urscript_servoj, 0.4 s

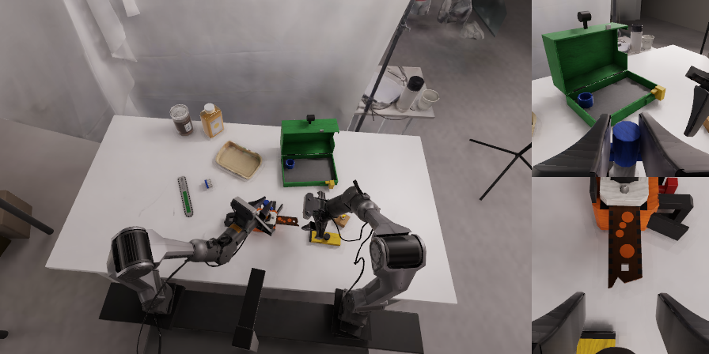R joints 23 95 -45 44 48 -108, 261 -152 93, 5 54 -84, 100 -8 0, 53. L joints -65 91 -33 -40 -50 21, 269 -12 189, 80 -56 -19, -57 -82 0, 19. Camera -150 -30 1059, 51 2 -86, 6 -100 1
servoj([0.4081, 1.6581, -0.7904, 0.7679, 0.8362, -1.8913]) # right
rq_move(120) # right
servoj([-1.1397, 1.5917, -0.5713, -0.6895, -0.8781, 0.3733]) # left
rq_move(208) # left

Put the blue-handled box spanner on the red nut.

rq_move(123) # right
servoj([-1.1430, 1.6417, -0.5468, -0.6633, -0.9597, 0.3182]) # left
rq_move(255) # left
